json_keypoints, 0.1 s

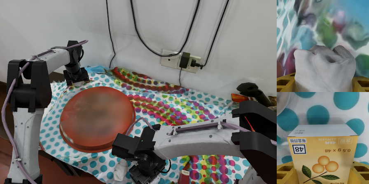R 95 -33 26, 0 0 -100, 68 -73 0, 45. L 545 305 23, 30 12 -95, 34 -94 -1, 50. Camera -97 -6 674, 66 1 -75, 1 -100 0
{"right": {"points": [95.5, -32.2, 145.8, 73.1, -8.8, 25.7, 117.2, -56.6, 25.8]}, "left": {"points": [509.2, 291.1, 137.0, 557.3, 272.1, 23.1, 533.2, 338.0, 23.6]}}

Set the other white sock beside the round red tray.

{"right": {"points": [94.1, -38.2, 140.0, 71.3, -17.5, 20.0, 113.8, -62.1, 20.0]}, "left": {"points": [509.0, 291.3, 136.9, 556.6, 273.9, 23.2, 533.8, 336.2, 23.5]}}
